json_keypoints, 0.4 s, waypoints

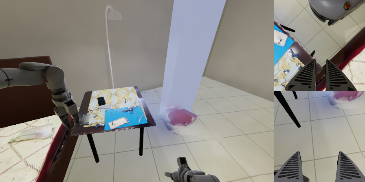R 414 -231 -217, 47 1 -88, -1 -100 -1, 119. L 503 403 137, 0 0 -100, -81 59 0, 31. Base. Camera 40 26 643, 87 0 -49, 1 -100 0
{"right": {"points": [357.6, -231.5, -111.7, 414.7, -161.2, -216.7, 413.9, -300.2, -218.2]}, "left": {"points": [502.7, 402.8, 257.4, 482.4, 417.4, 137.3, 523.1, 387.6, 137.4]}, "base": [0.0, 0.0, 0.000]}

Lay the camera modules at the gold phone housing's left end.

{"left": {"points": [502.7, 402.6, 257.4, 482.4, 417.4, 137.4, 523.1, 387.7, 137.4]}, "base": [18.4, 6.2, -0.021]}
